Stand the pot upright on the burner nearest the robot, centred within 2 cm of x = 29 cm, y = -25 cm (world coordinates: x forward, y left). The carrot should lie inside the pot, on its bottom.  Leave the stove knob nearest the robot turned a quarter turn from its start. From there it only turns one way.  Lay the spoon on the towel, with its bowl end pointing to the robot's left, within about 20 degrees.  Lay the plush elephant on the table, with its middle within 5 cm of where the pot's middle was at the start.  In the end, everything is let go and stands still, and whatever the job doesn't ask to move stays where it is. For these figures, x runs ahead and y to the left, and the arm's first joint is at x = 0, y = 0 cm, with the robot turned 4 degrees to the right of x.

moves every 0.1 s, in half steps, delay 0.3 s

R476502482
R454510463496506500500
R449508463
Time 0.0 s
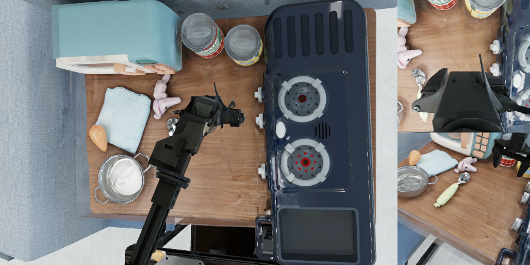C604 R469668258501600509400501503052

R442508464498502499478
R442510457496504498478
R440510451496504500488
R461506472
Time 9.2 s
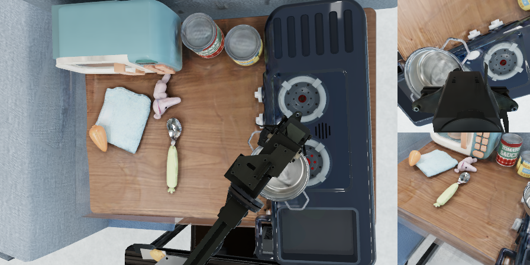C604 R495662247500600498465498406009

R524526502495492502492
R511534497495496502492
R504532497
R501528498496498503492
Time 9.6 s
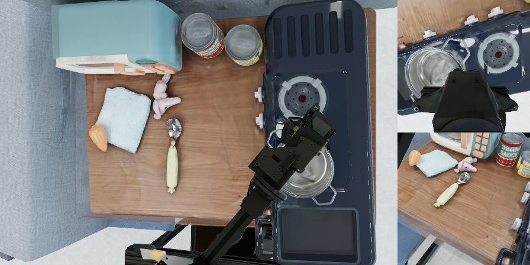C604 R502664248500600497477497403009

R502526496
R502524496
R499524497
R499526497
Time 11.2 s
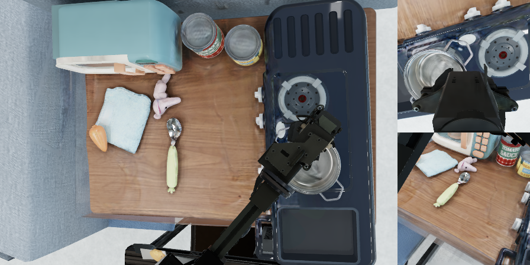C604 R503670248500600496479496402034

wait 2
R502454501504500497500
R500408500505498496500
R480422498501494498475
R462444502501490498475
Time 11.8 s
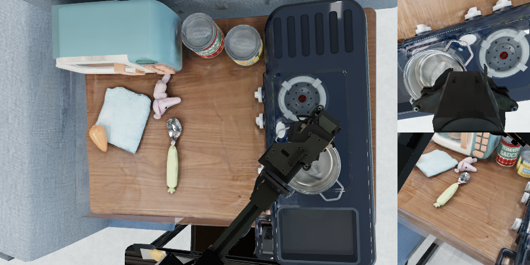C604 R503671248499600495479495402034

R439472499498484499487
R424484497496480498500
R419488499496478498500
R418490500498476499500
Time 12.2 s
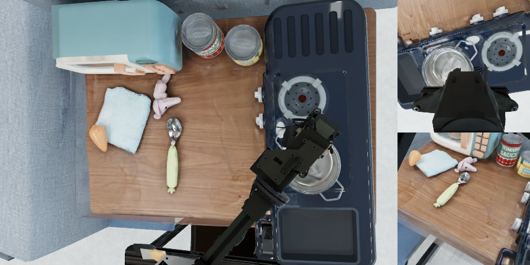C604 R501661246499600494480494402009

R416496495496478500500
R436496499498482499500
R445514500499484497500
R442532498498484499500
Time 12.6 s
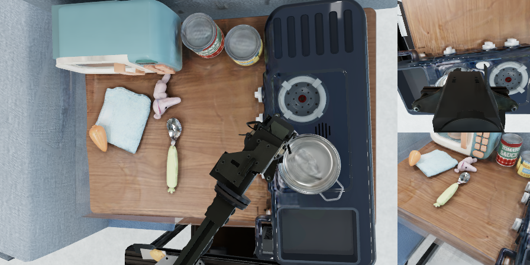C604 R487661243499599489491489401009

R439540494496484500500
R455542496497488501500
R470542497497492501500
R480538496
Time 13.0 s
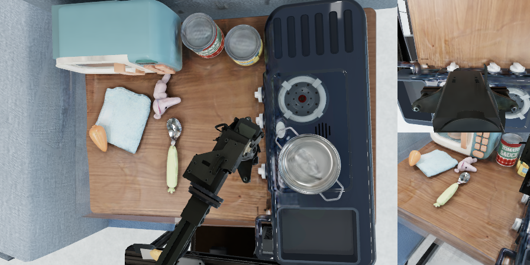C604 R477667241501599486501486401009

R485524499
R496516498
R506516497498500499500
R509516496
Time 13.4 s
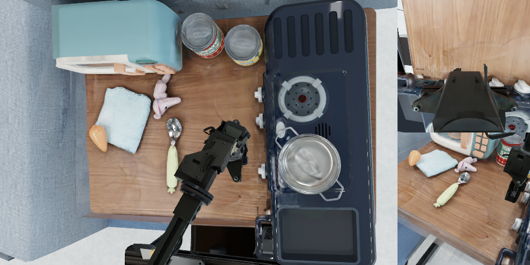C604 R472674240502599486505485401009

R509514496
R506510497
R507510495
R509510496
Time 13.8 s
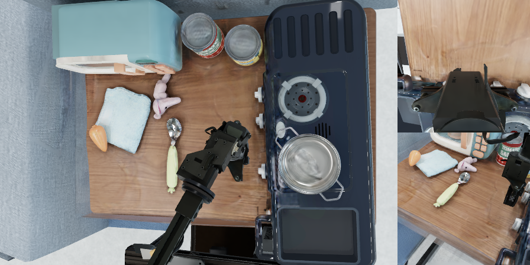C604 R473677240502599485505485401009

R509512496
R509510496
R505506496
hold
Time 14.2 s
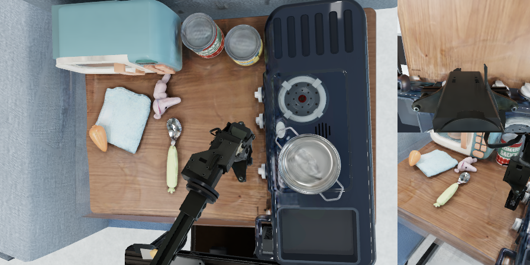C604 R474679240502599485505485401009

hold
hold
R506496489502500501500
R514492478504500500500
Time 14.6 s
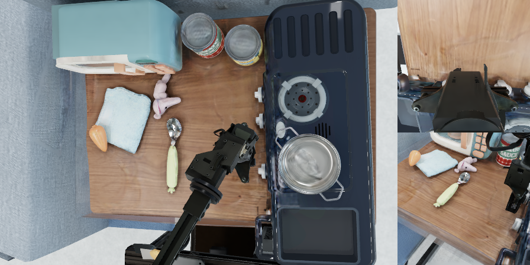C604 R475680239502599485505485401009

R516490475
R512488479
R512492479
R511494481
R506496485
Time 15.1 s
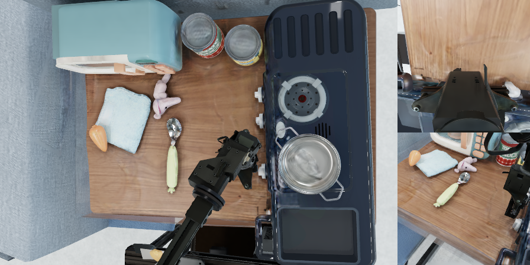C604 R476681236501599485506484401009

R505498487
R505506491500502500500
R504514493497502501500
R501496503501500498500
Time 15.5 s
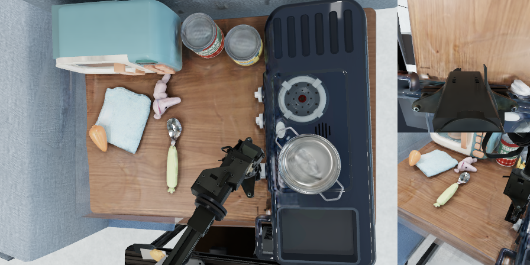C604 R477681233501599485505485401009

R498474512505498496500
R485450515
R470428518504498500500
R478444515505498498500
R486470517506498497500
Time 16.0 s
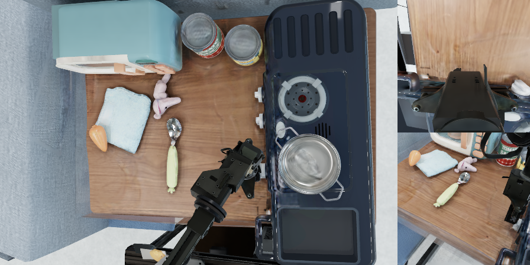C604 R477681232501599484506484401009

R490488510
R492490510
R492490510
R492490510
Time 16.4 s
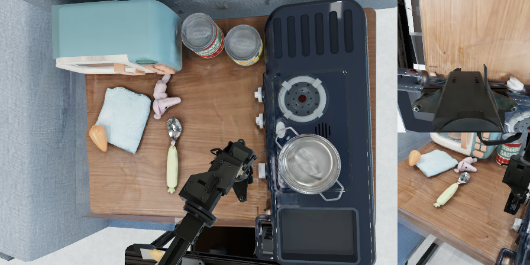C604 R475674232502599484506484401009

R494492506
R497494505
R498496504
hold
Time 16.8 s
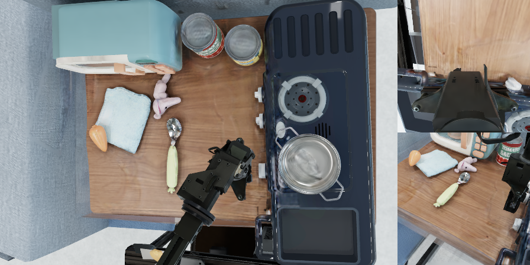C604 R474674233502599484506484401009

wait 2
R484500512502516505500
R469500524501530510500
R461496533503532511532
R460494535503532511532
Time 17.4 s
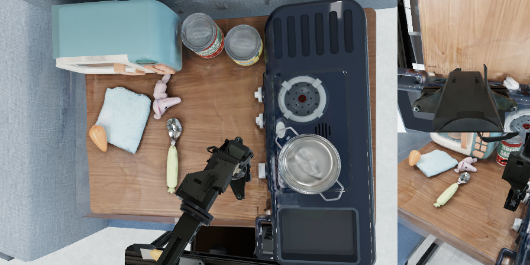C604 R474673233502599485504485401009

R462498532503532511519
R462496532504534509500
R461496533505534507500
R461496538507532508500
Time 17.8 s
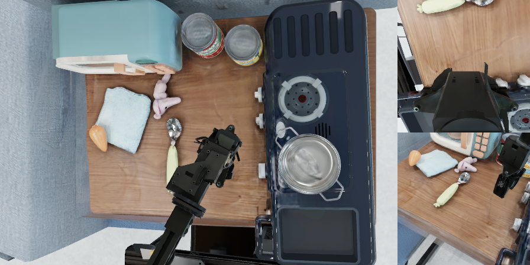C604 R467669240492599491479490403038

R460490535510530508500
R460484535512534507500
R462484536513534505500
R460488535511532506500
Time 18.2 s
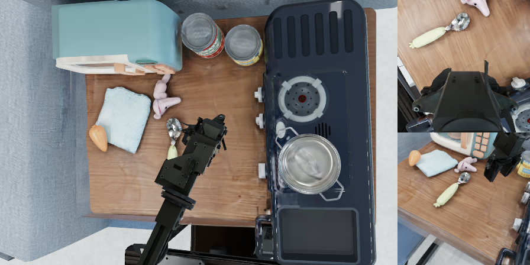C604 R461667247484599498455491411040

R460486535511532506500
R460486535511532504500
R461486533511532504500
R458486534511532504500
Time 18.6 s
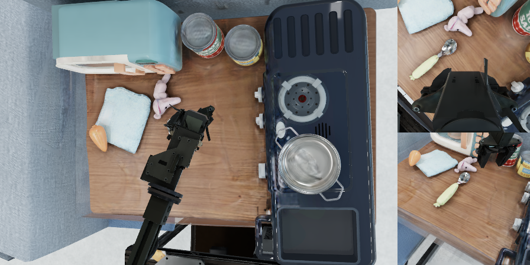C604 R454665254481598509433494426040

R458486534512530502500
R461486533513530501500
R459486532513532501500
R459486532512530500500
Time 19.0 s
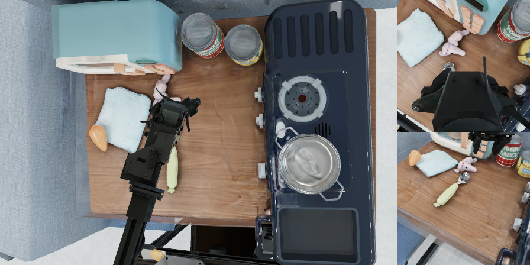C604 R448662261482596521416496446040

R462498532508528498500
R467506527506522497500
R472514521504516497500
R484512512501508498500
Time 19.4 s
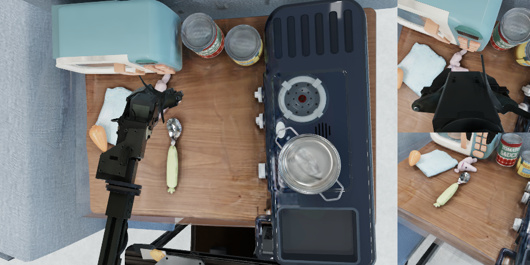C604 R442658267488594533405498470040

R490514510501506498500
R491512513502510496500
R491512513502510496500
R487512511502508496500
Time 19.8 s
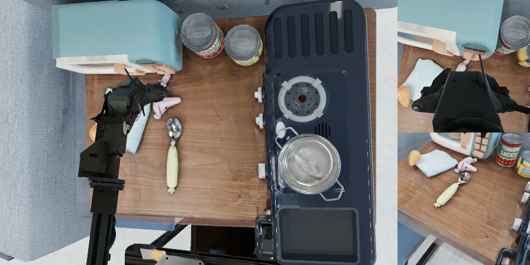C604 R437658270492592538402499481040

R489512512502508496500
R487512511501508498500
R491512509501506498500
R497510505
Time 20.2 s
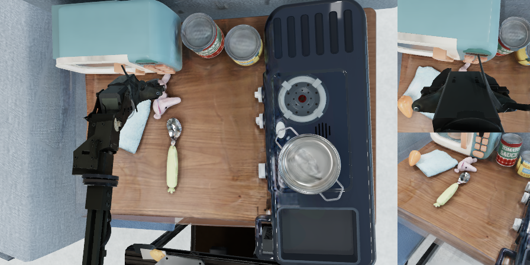C604 R436658272496591540401501490040

R500508504
R503510504
R503510504
R504510502
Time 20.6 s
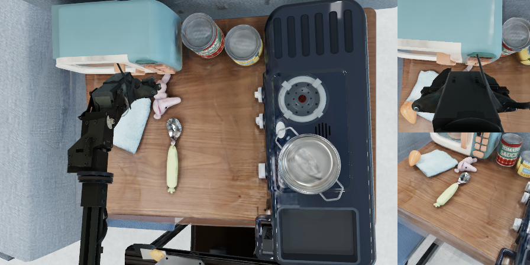C604 R434658272498591541400501493040

R502506501
hold
hold
R502532496
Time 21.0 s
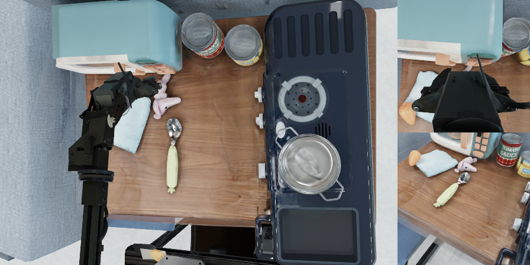C604 R434659273498591541400501493040

R502562492496500500500
R503564486491500500500
R501572487491500500500
R500574491
R499558490495500502500
